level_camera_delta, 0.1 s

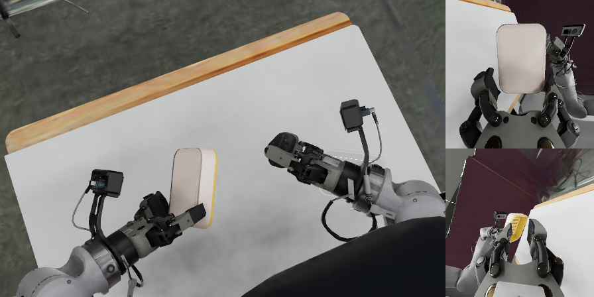R 79 850 229, -91 2 41, 23 85 47, 32. L -62 886 142, 72 37 59, 56 -80 -19, 95. Camera 1097, 0 97 26, 100 0 0

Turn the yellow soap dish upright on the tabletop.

R485509481492496517499 L505483510503505483460
